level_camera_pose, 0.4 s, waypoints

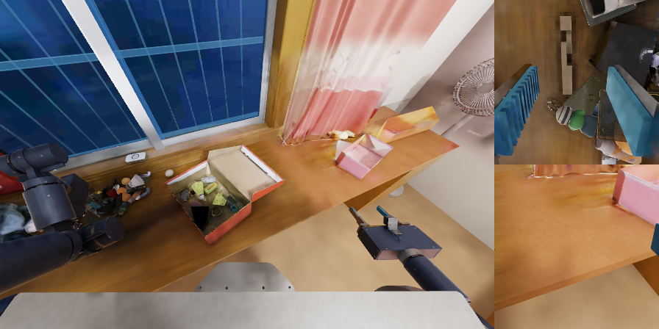R 423 524 229, -1 38 93, 100 -3 2, 91. L -634 640 273, 0 100 0, -44 0 90, 41. Base. Camera 716, 1 77 64, 100 -1 0
R606631307499538593600497502091 L342660318500600500456500590041 B500500500

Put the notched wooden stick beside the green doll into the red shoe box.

L344671318500600499456501590023
